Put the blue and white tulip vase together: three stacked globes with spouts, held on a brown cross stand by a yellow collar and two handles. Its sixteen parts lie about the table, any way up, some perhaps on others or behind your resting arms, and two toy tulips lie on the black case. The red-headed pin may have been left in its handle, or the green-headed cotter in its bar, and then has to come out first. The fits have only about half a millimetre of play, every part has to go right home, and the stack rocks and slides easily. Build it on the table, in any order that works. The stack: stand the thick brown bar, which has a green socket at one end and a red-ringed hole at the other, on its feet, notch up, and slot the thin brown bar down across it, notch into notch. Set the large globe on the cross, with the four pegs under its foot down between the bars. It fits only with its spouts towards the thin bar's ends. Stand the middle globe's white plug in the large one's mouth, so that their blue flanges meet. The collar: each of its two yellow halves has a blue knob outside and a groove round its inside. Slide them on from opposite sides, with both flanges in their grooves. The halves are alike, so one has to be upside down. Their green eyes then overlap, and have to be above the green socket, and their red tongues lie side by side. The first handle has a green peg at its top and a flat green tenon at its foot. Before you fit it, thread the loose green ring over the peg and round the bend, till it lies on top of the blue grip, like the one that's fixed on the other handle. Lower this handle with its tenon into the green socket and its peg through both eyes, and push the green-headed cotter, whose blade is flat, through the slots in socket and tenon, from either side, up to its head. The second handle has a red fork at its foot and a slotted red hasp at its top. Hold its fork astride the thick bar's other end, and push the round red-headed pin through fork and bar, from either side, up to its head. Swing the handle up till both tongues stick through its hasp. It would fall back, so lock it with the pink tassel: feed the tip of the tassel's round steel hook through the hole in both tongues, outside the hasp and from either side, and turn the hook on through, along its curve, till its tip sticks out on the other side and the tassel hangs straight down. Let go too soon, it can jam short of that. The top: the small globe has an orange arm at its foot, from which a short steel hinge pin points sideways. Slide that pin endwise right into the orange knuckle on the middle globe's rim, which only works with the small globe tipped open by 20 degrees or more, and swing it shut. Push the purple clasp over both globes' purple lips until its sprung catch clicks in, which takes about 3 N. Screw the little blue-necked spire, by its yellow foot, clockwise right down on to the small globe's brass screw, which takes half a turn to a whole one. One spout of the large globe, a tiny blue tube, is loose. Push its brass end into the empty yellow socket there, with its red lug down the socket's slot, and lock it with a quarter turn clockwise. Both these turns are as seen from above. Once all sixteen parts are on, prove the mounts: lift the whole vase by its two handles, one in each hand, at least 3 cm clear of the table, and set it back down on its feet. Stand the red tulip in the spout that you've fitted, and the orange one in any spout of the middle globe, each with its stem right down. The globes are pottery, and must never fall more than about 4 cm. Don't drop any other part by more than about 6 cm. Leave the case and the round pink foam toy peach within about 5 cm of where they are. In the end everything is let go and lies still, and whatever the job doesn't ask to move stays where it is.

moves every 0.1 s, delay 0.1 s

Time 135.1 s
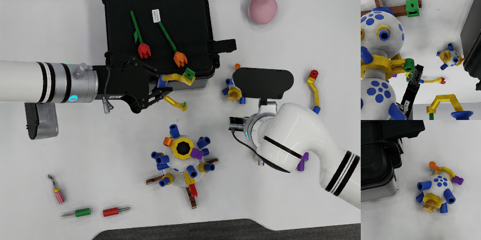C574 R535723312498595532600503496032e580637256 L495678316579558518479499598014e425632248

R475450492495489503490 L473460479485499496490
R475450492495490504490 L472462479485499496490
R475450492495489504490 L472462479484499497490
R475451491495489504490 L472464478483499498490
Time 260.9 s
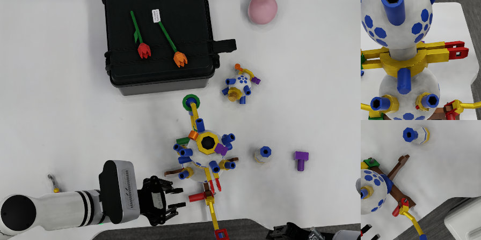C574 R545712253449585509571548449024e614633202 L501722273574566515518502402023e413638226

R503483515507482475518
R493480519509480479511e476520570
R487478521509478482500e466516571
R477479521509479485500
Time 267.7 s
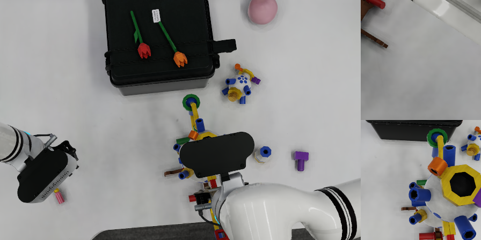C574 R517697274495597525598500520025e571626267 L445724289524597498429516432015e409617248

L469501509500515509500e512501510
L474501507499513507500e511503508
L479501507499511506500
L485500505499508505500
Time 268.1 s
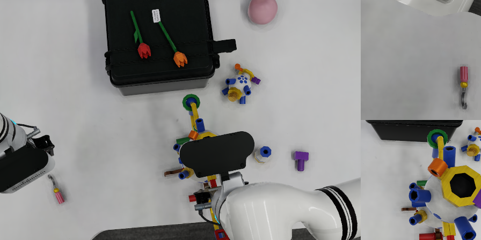C574 R517697274495597525598500520025e571626267 L432725292510599494414506449015e413617252

L488500503499506504500
L494500501499504502500
Re499496503
Re499496503
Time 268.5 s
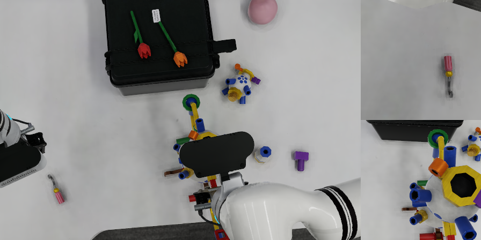C574 R517697274495597525598500520025e571626267 L427725294505600492411501455015e416616254

hold
hold
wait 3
L503506496
L505512492501500501500
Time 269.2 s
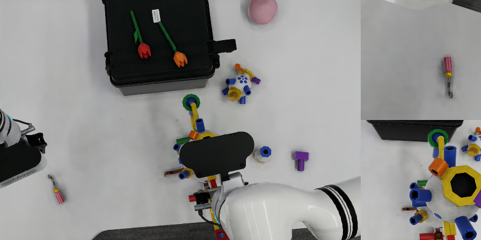C574 R517697274495597525598500520025e571625268 L428725293505600492411501455015e416617254

L507518487
L506521485
L505522488
L505522490500500501500
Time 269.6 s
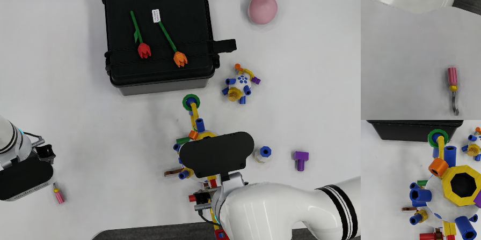C574 R517697274495597525598500520025e571625268 L430732289504600493410501455015e416620252

L503520494
L502518496
L500514498
L501511498
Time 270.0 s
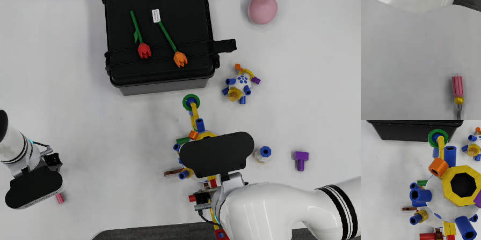C574 R517697274495597525598500520025e571625268 L432739287503600492410500456015e419624252

L500506500
L500502500
L501500501500500500485
L501500501500500500485
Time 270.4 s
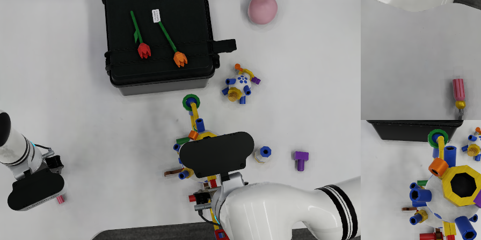C574 R517697274495597525598500520025e571625268 L431741286503600492410499456015e421626251

L501500501500500499494
hold
hold
hold
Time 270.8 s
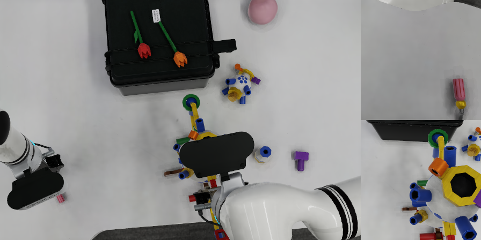C574 R517697274495597525598500520025e571624268 L432741287504600492410500456004e421626252

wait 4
R503495500500496498500 L500490500
R507490500500492496500 L501480500500502500497
R512483500500487494500 L502477501501510498497
R516479500499483493500 L506479501501517496497
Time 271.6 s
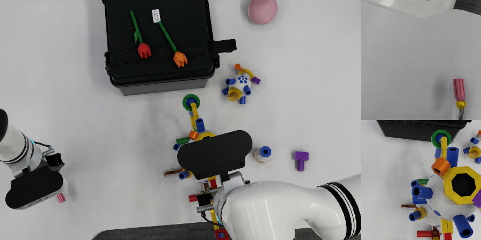C574 R519695274496597524596497529025e571622269 L433736286505600492409501459004e418623251

R519475502499479492500 L511480501501521493497
R521472503499478490500 L514480502501524491497
R520471504499477490500 L514481503502525491497
R517472505498476490500 L515482503503525492497
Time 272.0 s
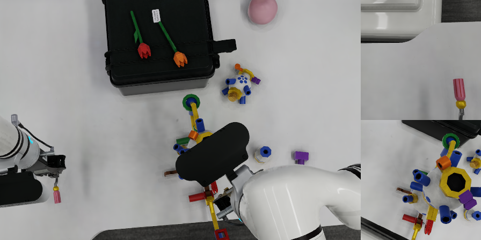C574 R525684273500598522581488557025e574612273 L438729287513599491401512491004e413619251

R515473508498475491500 L517483503504525491497
R513473510498475491500 L517484502504526491497e498501498
R510474512498476491500 L516484502504525491497e498502497
R506474513498476491500 L516485500505525491497
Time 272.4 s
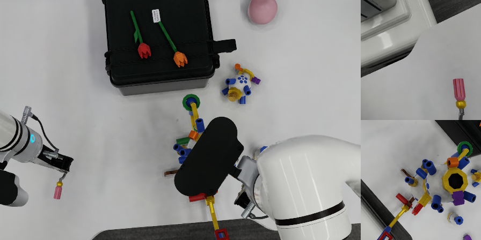C574 R530674276504598519551481584025e575601276 L445722288522597490408524531004e412618250

R503475515498476492500 L516485501506524490497
R502476515498475492500 L515485501506524490497
R501476516499475493500 L515485501507524491497
R499476517500475493500e496474500 L516484502507524491497
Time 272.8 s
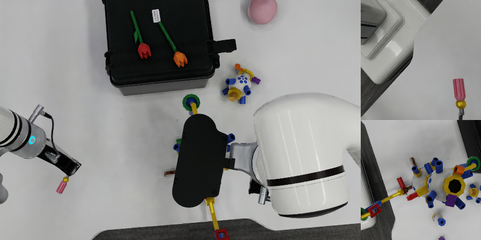C574 R530664281508598519513480597025e573592277 L452716288532594489430531565004e412618250

R497478518501475493500e494474499 L517484502508524490497
R493478520501475494500 L516485502509524490497
R490480521501476493500 L516485501510524490497
R488481522501476493500 L516484502510523490497
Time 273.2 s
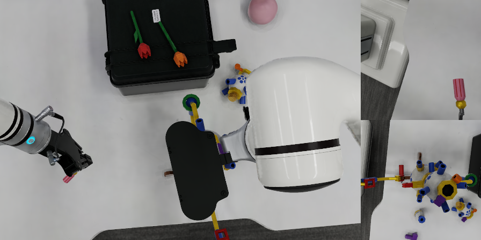C574 R528655288510597523473481594025e571583277 L459710289540591488464528589004e412617250

R485483523501476493500 L516484502510523490497e503505500
R483485524501477493500 L516484502511523490497e504506500
R482487523501480494500 L517485500511522489497
R482489521501482494500 L516486500511522490497
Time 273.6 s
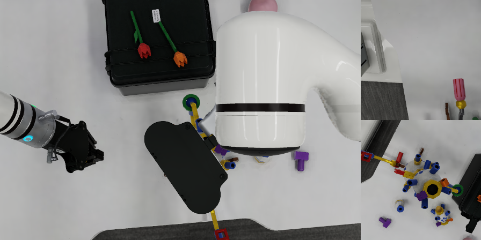C574 R522648298511595528439484578025e564578276 L465703290549586488501514599004e413618251

R485492517501485495500 L517485501513521490497
R486493514501487496500 L518484502514521489497
R491495511500490496500 L516485501514521489497
R492496509500493497500 L516485501514521490497
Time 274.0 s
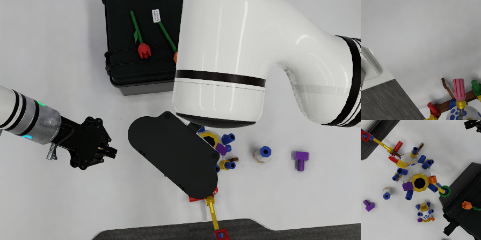C574 R516644304510594532423488562025e559576275 L472697290557581487533491594004e413619251

R496499504500497499500 L518484502515521489497
L518484502515520489497
L517484501515519489497
L517484501516519489497
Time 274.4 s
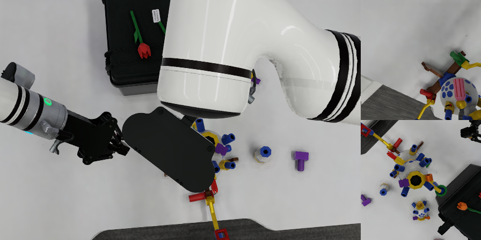C574 R514644306510594532420489559025e557575274 L479691291565575486557465574004e415620252

L517485501517519489497
L517484501517519489497
L517484501518518489497
L518484502518517489497e507507500
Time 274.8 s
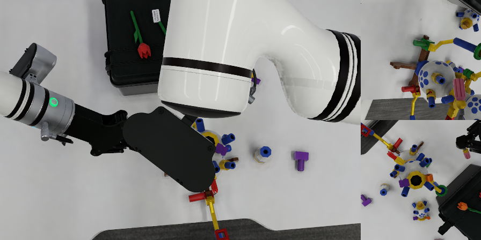C574 R514644306510594532420489559025e557575274 L485684292572568486567439543004e417621252

L518484501518516489497e508508500
L517485500519516489497
L516485500520516489497
L516485501519516489497
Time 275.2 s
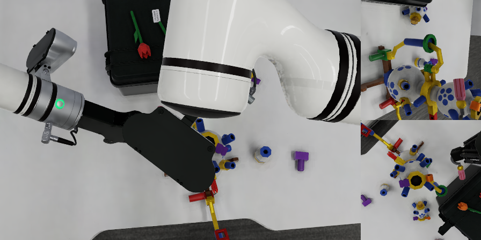C574 R514644306510594532420489559025e557575274 L492678293578561486562422506004e419623253

L517485501520515489497
L518484501520514489497
L516486501519512490497
L514487501517511491497
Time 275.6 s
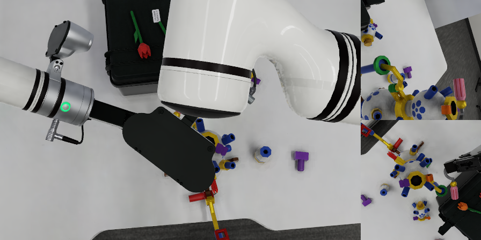C574 R514644306510594532420489559025e557575274 L499672293583553486547418469004e421624253

L512489501514509492497
L510491501512507494497
L507493501509505495497
L506494501507504496497
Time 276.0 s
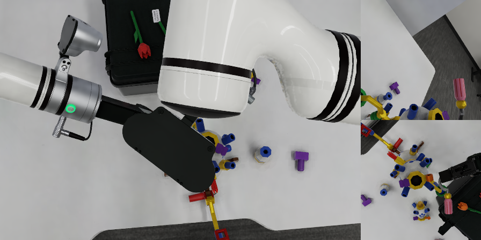C574 R514644306511594532420489559025e557575274 L503668293586548486534423447004e423625254

L504497501504502498497
L502498500
hold
hold
